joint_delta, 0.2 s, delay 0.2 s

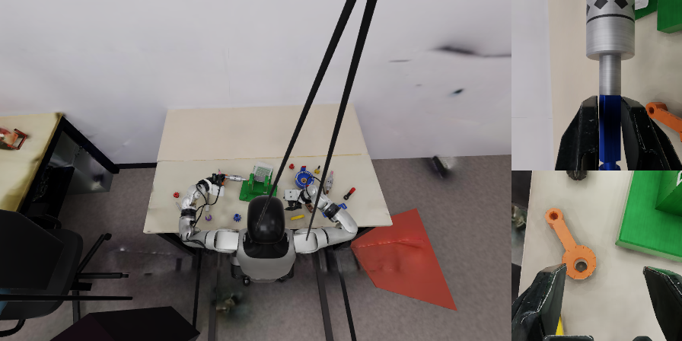R joints -31 -72 22 -31 30 31 64, 214 -101 104, -1 62 -78, 99 10 6, 52. L joints -18 62 0 12 8 -39 -43, 338 202 133, 66 -61 -44, -51 7 -86, 13. Camera -179 24 1119, 49 2 -87, 1 -100 -1

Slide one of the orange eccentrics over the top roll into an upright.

R364548640478376535572499 L480488491493523491516487
